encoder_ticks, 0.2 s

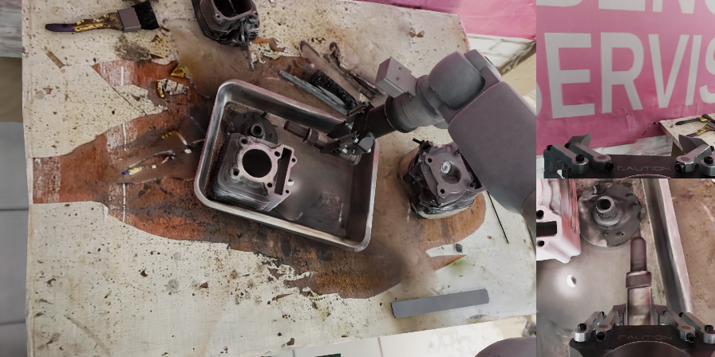R joints -136 -32 70 58 51 -7 -59, 523 -489 34, 12 23 -97, 88 -47 -1, 31. L joints 103 -53 -71 -135 -51 27 14, 419 311 253, 92 -29 -25, -29 -96 1, 101. Camera 146 -2 847, 33 -38 -86, -13 -92 36
506,1684,2848,2709,2630,1968,1377,31,3215,1447,1243,507,1464,2356,2208,101

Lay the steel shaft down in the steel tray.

495,1681,2850,2702,2634,1975,1383,0,3215,1447,1243,507,1464,2356,2208,101
